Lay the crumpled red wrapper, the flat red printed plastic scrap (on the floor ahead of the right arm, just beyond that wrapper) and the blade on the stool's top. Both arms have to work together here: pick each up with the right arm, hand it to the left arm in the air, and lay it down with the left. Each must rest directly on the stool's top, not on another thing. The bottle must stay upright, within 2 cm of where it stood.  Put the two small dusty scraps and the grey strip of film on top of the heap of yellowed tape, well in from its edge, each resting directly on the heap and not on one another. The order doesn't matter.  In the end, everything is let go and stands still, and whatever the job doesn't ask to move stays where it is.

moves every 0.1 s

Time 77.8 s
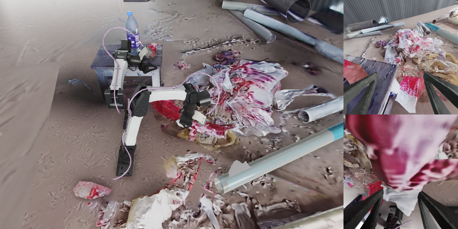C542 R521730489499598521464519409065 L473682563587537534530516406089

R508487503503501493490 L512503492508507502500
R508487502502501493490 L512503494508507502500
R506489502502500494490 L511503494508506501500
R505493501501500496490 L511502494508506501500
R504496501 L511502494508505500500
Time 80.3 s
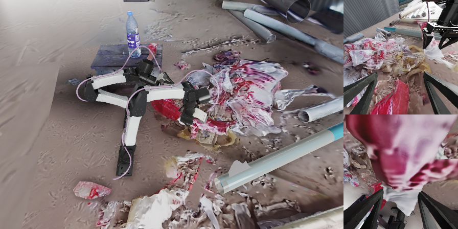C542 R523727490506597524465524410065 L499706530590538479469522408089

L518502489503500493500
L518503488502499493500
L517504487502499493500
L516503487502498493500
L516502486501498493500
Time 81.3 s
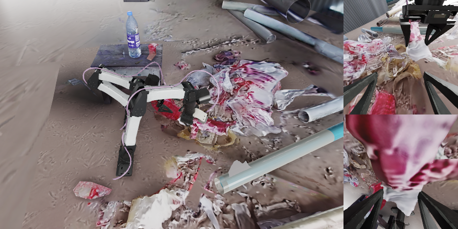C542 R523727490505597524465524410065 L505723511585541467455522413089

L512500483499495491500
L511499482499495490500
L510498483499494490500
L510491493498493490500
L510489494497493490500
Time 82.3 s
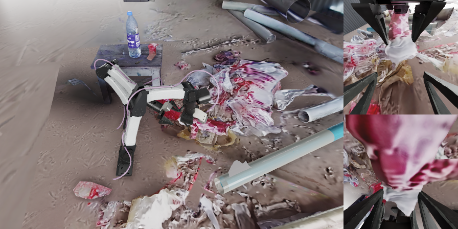C542 R523727490505597524465524410065 L506732498585539466455525414089

L506489496497495492500
L505491496498495493500
L505491497498495493500
L504491496498495493500
L505490499497495493500
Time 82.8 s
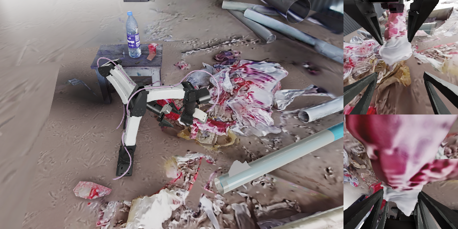C542 R523727490505597524465524410065 L506734495586539466455526414089

L505488501497495493500
L506486503497495493500
L505487502498495494500
L504488502498496494500
L504488502498496494500
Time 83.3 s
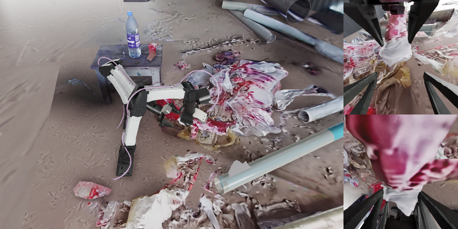C542 R523727490505597524465524409065 L507733495587537468457526413089

L504489502498496495500
L503493502498497497500
L501496501
hold
hold
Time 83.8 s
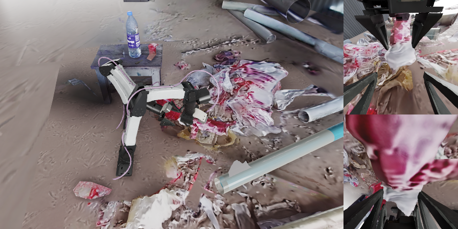C542 R523727490505597524465524409065 L508731495590533470461526412089

hold
hold
L507501496
L514501493
L520500490
L522491488
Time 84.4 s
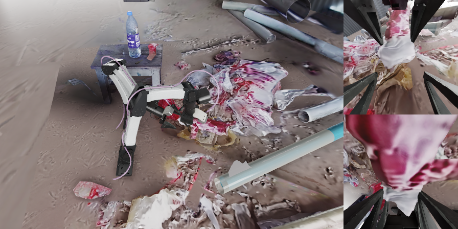C542 R523727490505597524465524409065 L510736494588538471460527412089

L523481489497501495500
L518481491497502495500
L515485492498502496500
L513488493499502497500
L514489493499502497500
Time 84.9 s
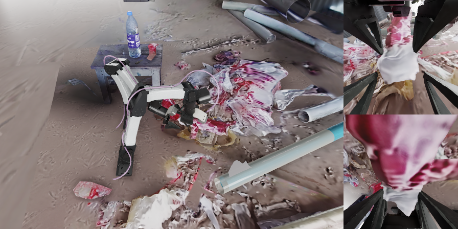C542 R523727490505597524465524409065 L515733492589535471461526412089

L515489493500502497500
L515489494
L515488493
L512489495
L509490496
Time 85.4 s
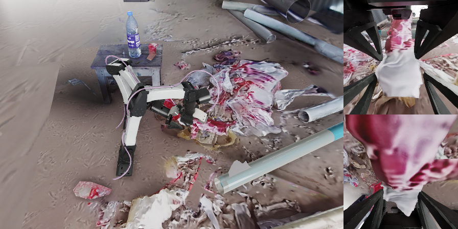C542 R523727490505597524465524409065 L518733491589534471461526412089

L506491497
L506492497
L506492497
L506492497
L505493497
L503497498
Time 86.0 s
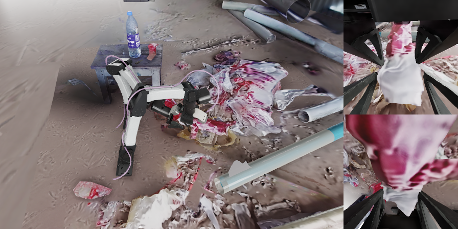C542 R523727490505597524465524409065 L519731490589533470461526412089

hold
hold
hold
hold
hold
L500499500499499500472
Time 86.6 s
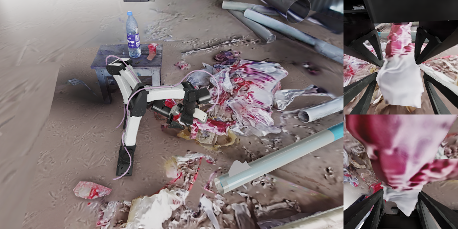C542 R523727490505597523465524409065 L520731490589533469460527412083

L500500500499499500472
L500500500499500500485
L499500499499500501493
L499500499500500501493
L499500499500500501493
R501500502501500500526
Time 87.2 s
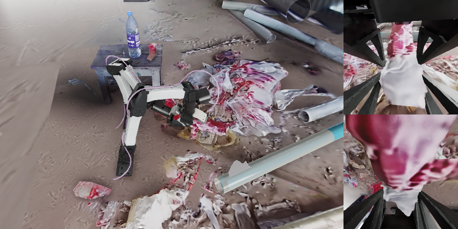C542 R523727489505597523465523409069 L520731490590533470461527412069

R501500502501500500525
R501500501501500500518
R500500501
hold
hold
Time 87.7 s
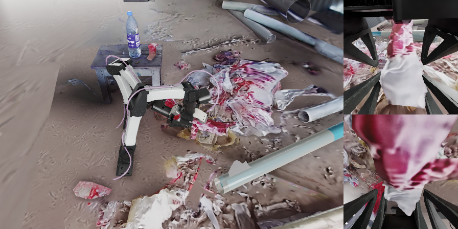C542 R523727490505597524465524409089 L520731490589534470460526412069

R499486496498501496500
R499471492497502493500
R498472491497503493500
R497467480496499489500
R495467469494495486500
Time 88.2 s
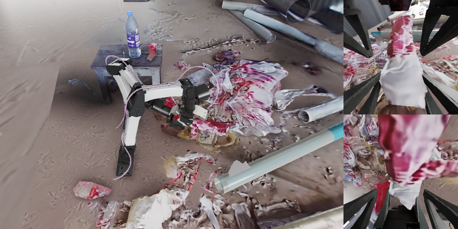C542 R525720488512596523467526409089 L520731490589534470460526412069

R495473472494494488500
R497481466493490487500 L500498501
R497491464492486487500 L500497503
R497495461492483485500 L501487514499500498490
R500492462492482483500 L503478523499499497490
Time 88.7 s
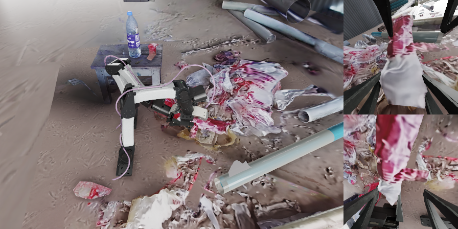C542 R524715476524595521483525405089 L520728492590532470462526411069

R501490474494485484500 L503481522500499497490
R502490478494484484500 L501481521501500497490
R501492478494483484500 L500483521502501499490
R501494480495486486500 L500486520
R500492481495485485500 L499480521502501498490
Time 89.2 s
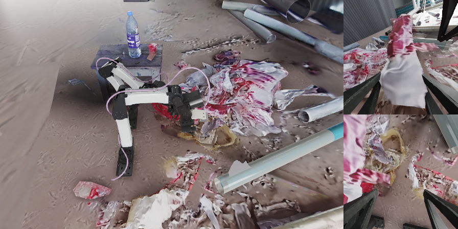C542 R525714466535591520502521402089 L521717503593525474468525409069

R500491483495483483500 L498480521502501498490
R500493486496485485500 L498486518
R500492486496485484500 L497481519502500498490
R500492487496484483500 L497479520502500497490
R499493488496486485500 L497483519502500498490
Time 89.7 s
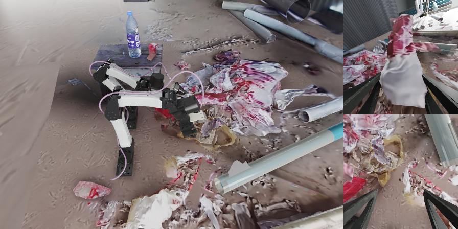C542 R524713459545586523521515403089 L520707513595520478473526407069

R499492488496485484500 L496479520502499497490
R500491490495484483500 L495477520503499497490
R499493491496485485500 L495481518503499497490
R498493493496485485500 L494477519502498496490
R499493493496485484500 L494477520502498497490
